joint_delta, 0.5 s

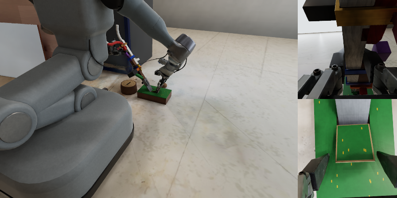R joints -39 45 -18 71 -9 -6 -61, 406 -250 78, 0 38 -93, 100 -1 -1, 72. L joints 20 -51 51 -60 -69 -40 66, 434 3 321, -1 -100 7, -100 1 -2, 24. Camera -670 -640 755, 76 33 -56, 40 -92 0

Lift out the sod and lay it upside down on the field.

R501504499493499504503440 L500500500500500500500476
